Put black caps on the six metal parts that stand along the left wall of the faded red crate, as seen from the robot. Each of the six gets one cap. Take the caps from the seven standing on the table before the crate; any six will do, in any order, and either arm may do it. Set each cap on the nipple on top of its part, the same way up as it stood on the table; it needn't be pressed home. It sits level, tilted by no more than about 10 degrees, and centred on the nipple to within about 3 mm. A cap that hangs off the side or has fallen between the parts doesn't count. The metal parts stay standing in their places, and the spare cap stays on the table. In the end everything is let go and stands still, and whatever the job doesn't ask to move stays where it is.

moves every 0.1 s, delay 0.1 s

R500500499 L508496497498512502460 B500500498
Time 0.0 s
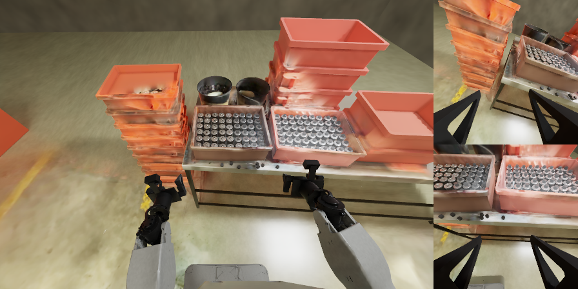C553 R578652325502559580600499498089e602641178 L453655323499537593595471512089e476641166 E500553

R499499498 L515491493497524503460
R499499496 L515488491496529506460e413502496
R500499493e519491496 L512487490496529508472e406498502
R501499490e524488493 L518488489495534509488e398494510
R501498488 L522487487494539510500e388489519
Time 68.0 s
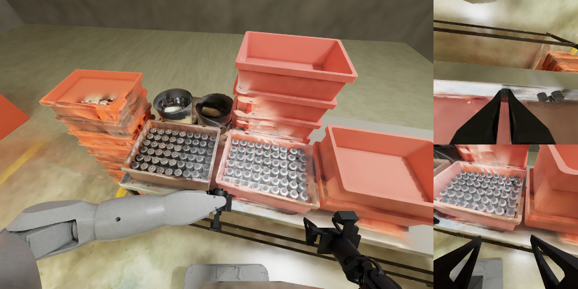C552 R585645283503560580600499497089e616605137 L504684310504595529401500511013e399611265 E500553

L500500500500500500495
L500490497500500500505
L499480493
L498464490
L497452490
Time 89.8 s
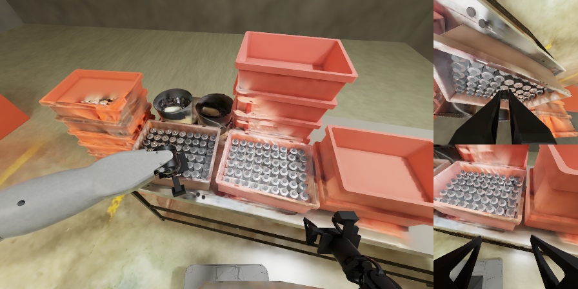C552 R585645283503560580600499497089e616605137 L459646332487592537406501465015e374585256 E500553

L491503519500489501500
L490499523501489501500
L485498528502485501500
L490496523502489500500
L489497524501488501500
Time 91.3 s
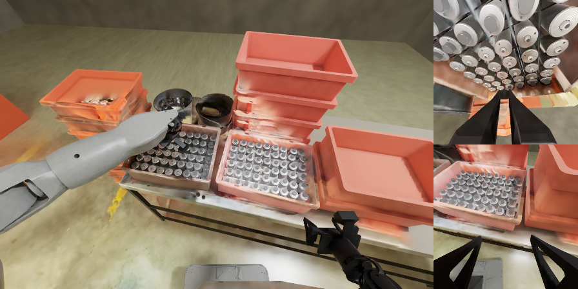C552 R585645283503560580600499497089e616605137 L441647366461589524448500415015e389588275 E500553

L490497524501488502500e513489520
L491491527501489501500
L487492531501485501500
L490497523500488501500
L491502521501490502500
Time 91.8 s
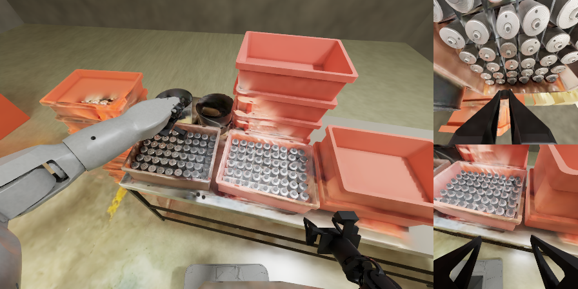C552 R585645284503560580600499497089e616605137 L435647378454587516467500405015e395586283 E500553

L487506525501487503500e520492521
L488506521500490502500e517489519
L493505513501496503500
L492509508502499504500
L492516505502500505500
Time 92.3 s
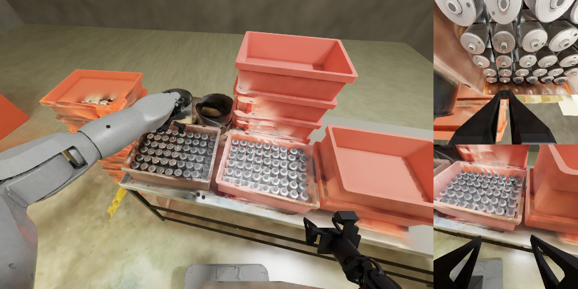C552 R585645284503560580600499497089e616605137 L429651387448585509482500402015e403585290 E500553

L492520500500500504500
L494514500500500503500e503497503
L493506501e499493503
L492497504
L491493507
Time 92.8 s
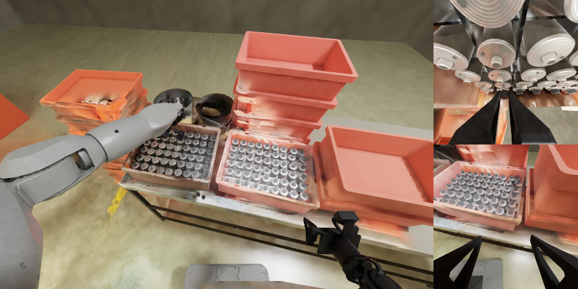C552 R585645284503560580600499497089e616605137 L426660386443582510482499402015e405586291 E500553

L490497503
L489500501
L490501500
L492502500e497493502
L495501500e498492502
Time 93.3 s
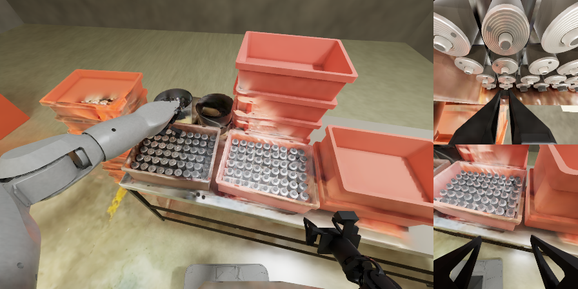C552 R585645284503560580600499497089e616605137 L423659388444582511482501402015e404585291 E500553

L497496502
L499493504
L499494502
L498497501
L498498501
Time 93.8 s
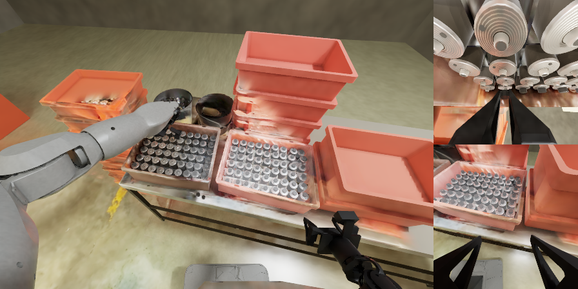C552 R585645284503560580600499497089e616605137 L422660388444582510482500402015e404583291 E500553

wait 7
L499500500
hold
L496502500
L494503500
L495504500
L494504499
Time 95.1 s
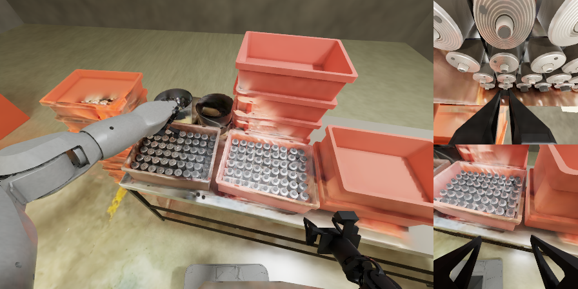C552 R585645284503560580600499497089e616605137 L420659389443582511483501402015e403583291 E500553

L495505499
L495505499
L497504499
L500503499
L502502499
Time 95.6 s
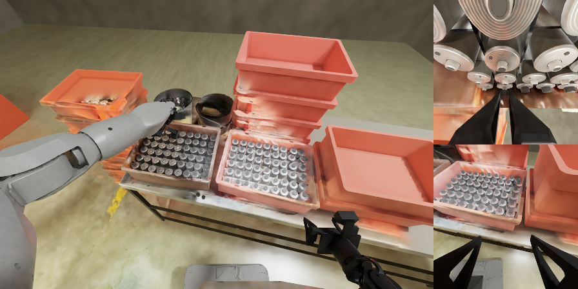C552 R585645284503560580600499497089e616605137 L418660389443582511483501401015e403584290 E500553

L501502499
hold
hold
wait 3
L497501501
L494501502
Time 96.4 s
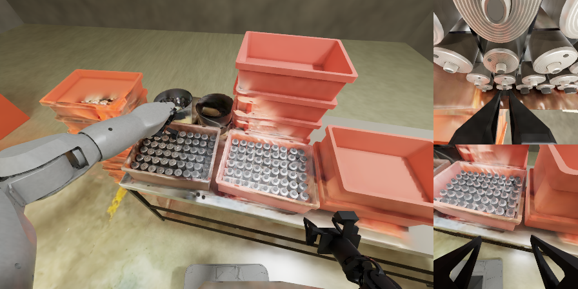C552 R585645284503560580600499497089e616605137 L418661388443582511482501402015e403584290 E500553

L494502501
L494503500
L493504500
L493504500
L494503500
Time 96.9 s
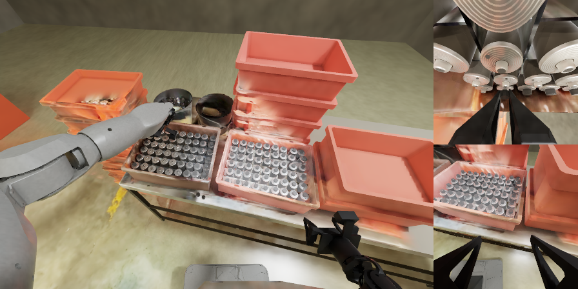C552 R585645284503560580600499497089e616605137 L416662389444582511482501402015e403584290 E500553

L496501500
hold
hold
hold
L499500500500500500514
L499500500500500500508
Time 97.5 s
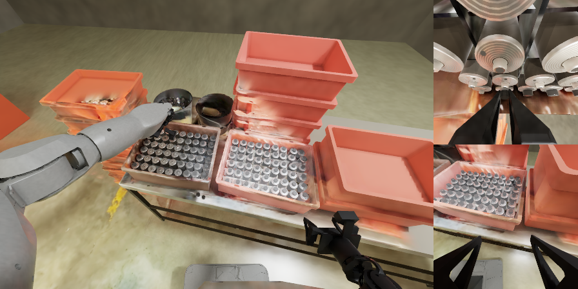C552 R585645284503560580600499497089e616605137 L415663389443582511482500402017e402584290 E500553

hold
hold
hold
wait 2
L502490499
L503479499
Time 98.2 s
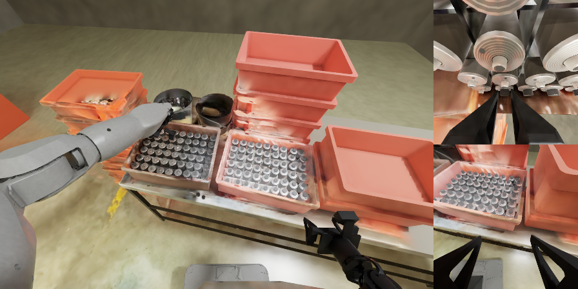C552 R585645284503560580600499497089e616605137 L414663389443582510482500402023e402584290 E500553

L514466497499499496500
L527457498499499492500
L532465491500503492500
L529478483500506495500
L526489475499506497500
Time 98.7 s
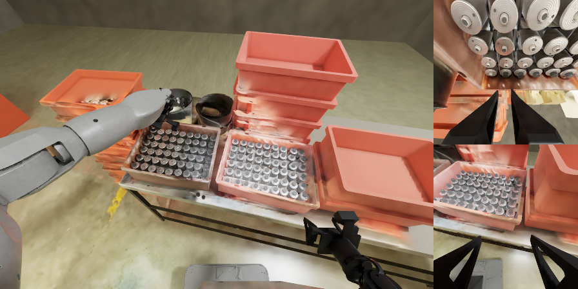C552 R585645283503560580600499497089e616605137 L424647387451587511480501402023e398578289 E500553

L522497471498507498510e484489491
L521499470499508498510e484488490
L520496471500509498506
L513494485501506499500
L513497483501506500500
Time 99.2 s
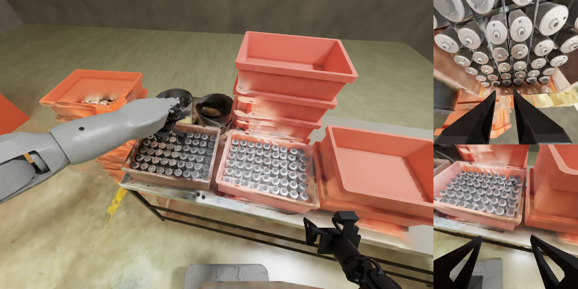C552 R585645283503560580600499497089e616605137 L435647373456589514468499405032e391575284 E500553

L517499477500507499500
L522500469499509498500
L514500480500506499500
L513501479500506500500
L518500475500507499500
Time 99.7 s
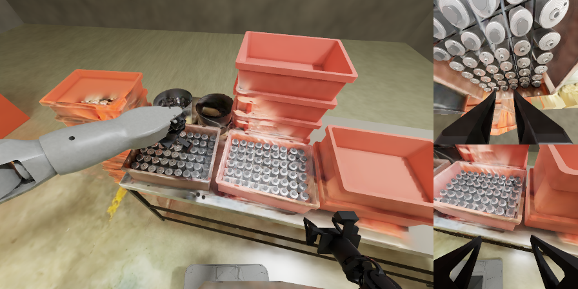C552 R585645283503560580600499497089e616605137 L444646362461590519456500410032e387574280 E500553

L521500470499509499500
L514501480499506499500
L514501481500506499500
L518500475500508499500
L520499471500509499500
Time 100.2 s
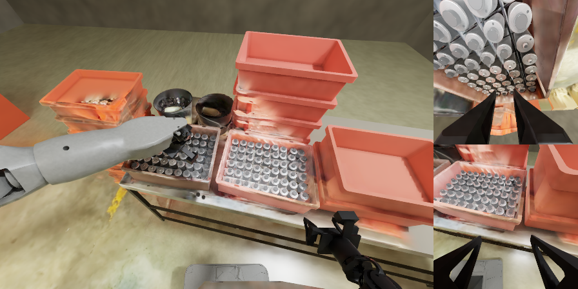C552 R585645283503560580600499497089e616605137 L452646352464591522447500415032e385574278 E500553

L515501478499506499500
L514501480499506500500
L518500476499508500500
L521500471499509499500
L516500478499506499500e499508495
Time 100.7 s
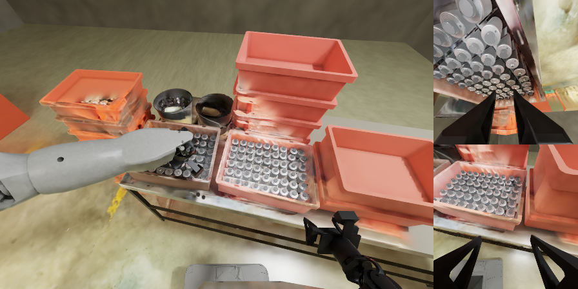C552 R585645283503560580600499497089e616605137 L460646341469591527436501423032e383575276 E500553

L514500480499506500500e500509496
L518502474499508499500
L521502469499510499500
L516500478499507499500
L515500480499506500500
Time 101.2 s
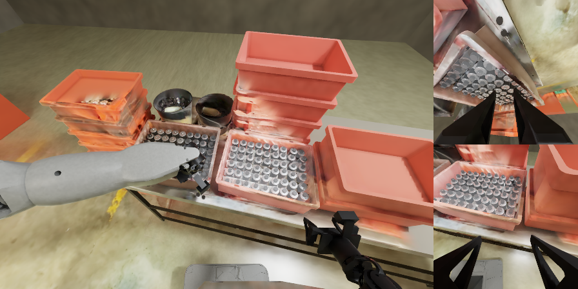C552 R585645283503560580600499497089e616605137 L470646326475593529425501434032e383578275 E500553

L519499476499508500500
L523500470499510499500
L517500478499507499500e504511499
L516502480499506500500e506513499
L519505474498508500500
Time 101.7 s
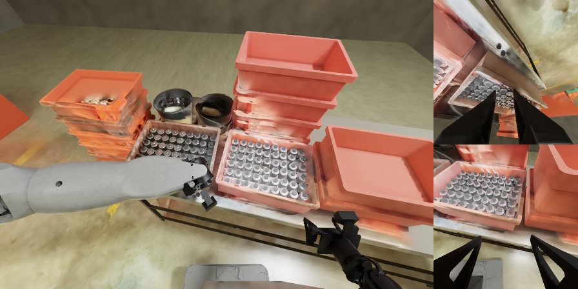C552 R585645283503560580600499497089e616605137 L479646316480593530418501443032e385581275 E500553

L524506467498510499500
L518502478499507499500
L511515490498509499500
L509528495498514499500
L504525497498510500500e500519487
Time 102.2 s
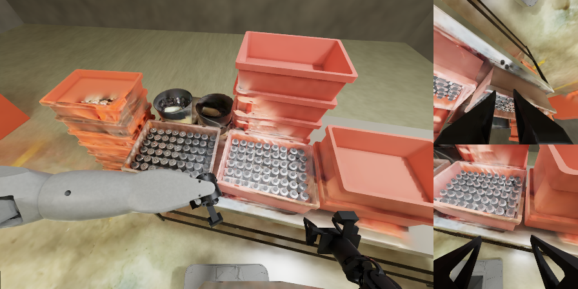C552 R585645283503560580600499497089e616605137 L487650307487594531409501458032e388585275 E500553

L500526500497511500500e498520483
L499532506497514499500
L493530504497510501500
L493524506499503502500e500515487
L498522509e503520487
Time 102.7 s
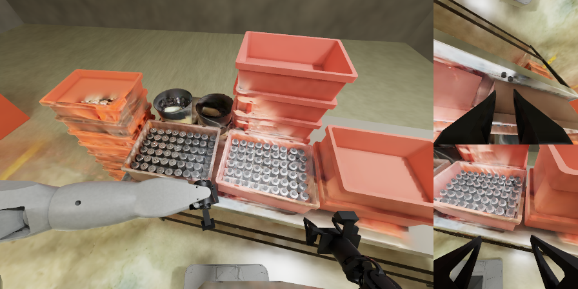C552 R585645283503560580600499497089e616605137 L487664309493596528403500476032e387592270 E500553

L500526504
L499527497
L499516501
L501509506e502511492
L500508504e502512491
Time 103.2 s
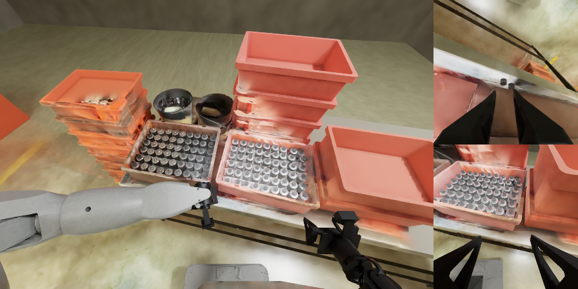C552 R585645283503560580600499497089e616605137 L486673311493596529403500476032e388597267 E500553

L500512498
L500512496
L501508502
L501506502
L500506502
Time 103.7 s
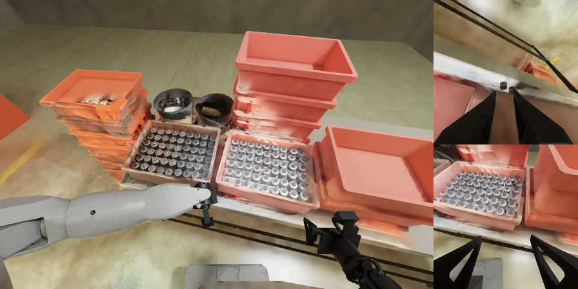C552 R585645283503560580600499497089e616605137 L486677312493596528403500476032e389601264 E500553

L501503502e501505495
Le501505495
L501501498
L500501498
hold
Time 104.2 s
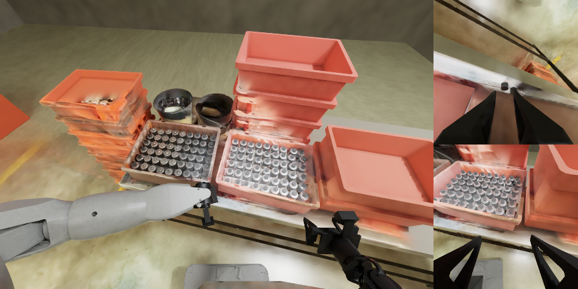C552 R585645283503560580600499497089e616605137 L486678313494596529403501476032e389602263 E500553

hold
L499502502
L499504504
L499503503
L500503503
L500504503
L500506502
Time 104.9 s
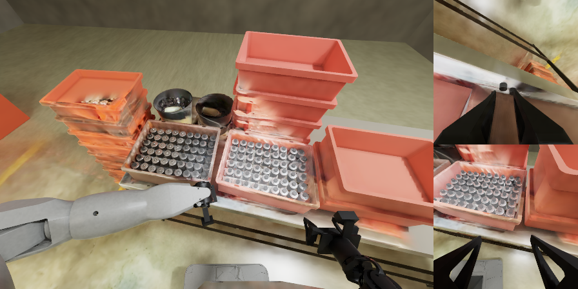C552 R585645283503560580600499497089e616605137 L486679314493596529403500476032e390602264 E500553

L501508501
L502506499
L501506499
L501506500
L501506500
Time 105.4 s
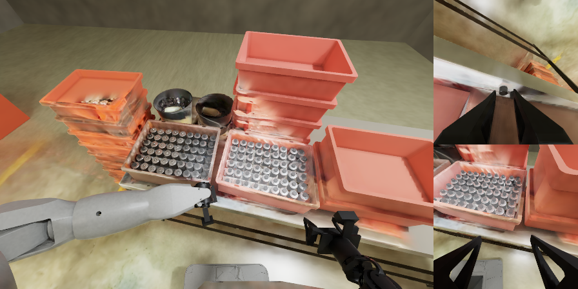C552 R585645283503560580600499497089e616605137 L485682315493595529403500477032e390603263 E500553

L501505499
L501504500
L501505500
L501505500e501505495
L501504499e500505495
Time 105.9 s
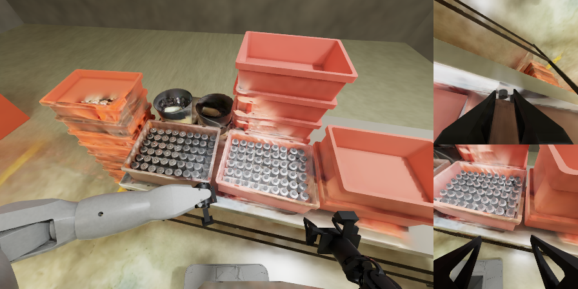C552 R585645283503560580600499497089e616605137 L485684315493595529403500477032e391604263 E500553

L500500500
L500500500
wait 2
L501500500500500500495
L501500500500500500495
L501501500500500500490
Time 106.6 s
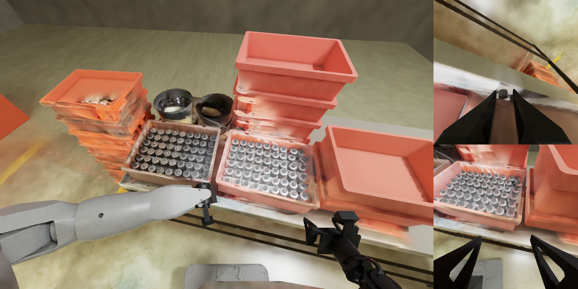C552 R585645283503560580600499497089e616605137 L485684315492595529403499477029e391605262 E500553

L501501500500500500490
L501500500500500499490
L503500500500500499491
L503501500500500499492
L503500501500501499493
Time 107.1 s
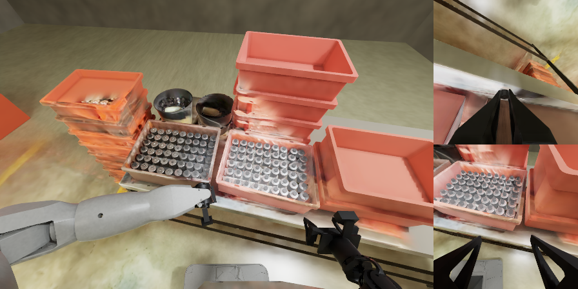C552 R585645283503560580600499497089e616605137 L485684315491595529403498476015e391605262 E500553

L503500501500501499493
L503500500500500499495
L503501500500500499505
L504490497
L504480494
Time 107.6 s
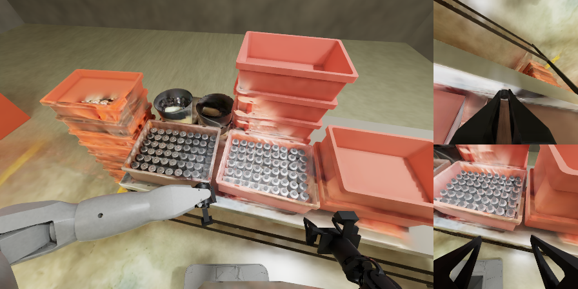C552 R585645283503560580600499497089e616605137 L485684315492595529403499476014e390604262 E500553

L503465489
L501452488
L501446488503495501500
L501446487503490501500
L500448489503486501500
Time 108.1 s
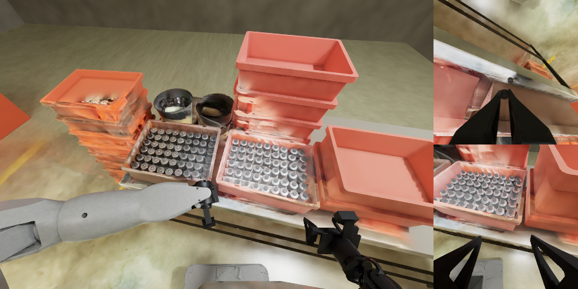C552 R585645283503560580600499497089e616605137 L487665309491595529404499472014e388601264 E500553

L499448493504483501500
L491464510504486501500
L486481524503491501500
L478491529501492502500e492477510
L474495530501491503500e491475510
